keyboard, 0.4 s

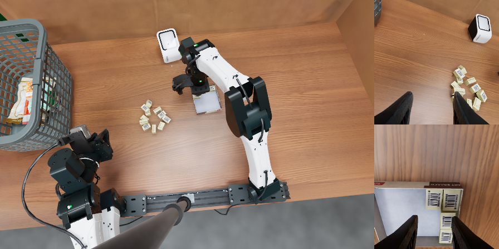R 35 765 403, 2 100 2, -20 -2 98, 33. L -288 645 180, -1 48 88, 93 -31 18, 40. Camera 824, -1 95 32, 100 1 0

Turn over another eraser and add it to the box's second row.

R> a35 f7 s36 i1 e12 j2 L> a4 s1 k2 e3 j11
